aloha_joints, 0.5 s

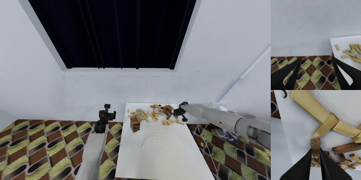R joints -64 -52 94 68 91 48 5, 669 -391 19, 21 5 -98, -25 97 -1, 22. L joints -8 10 4 -116 1 46 1, 581 303 187, 89 8 -46, 1 -99 -15, 89. Torso joints -485. Base. Camera 154 61 769, 79 1 -61, 1 -100 0
[-0.142, 0.182, 0.064, -2.024, 0.025, 0.796, 0.023, 0.99, -1.116, -0.904, 1.643, 1.179, 1.593, 0.836, 0.083, 0.24, -0.485, 0.000, 0.000, 0.000]

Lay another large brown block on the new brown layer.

[-0.142, 0.182, 0.064, -2.024, 0.025, 0.796, 0.023, 0.99, -1.127, -0.930, 1.647, 1.212, 1.585, 0.870, 0.098, 0.00, -0.485, 0.000, 0.000, 0.001]
